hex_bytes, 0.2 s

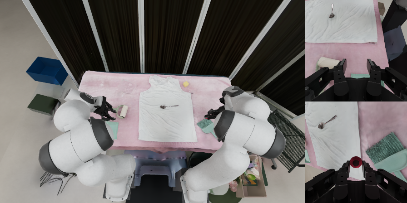R 427 1026 470, -58 82 2, 81 57 -12, 26. L -249 982 459, 62 78 -2, 1 -4 -100, 45. Camera 1164, 2 86 50, 100 -2 0

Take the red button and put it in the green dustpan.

8706E98878D67E97EFFEA8F47988857F490F7F9783
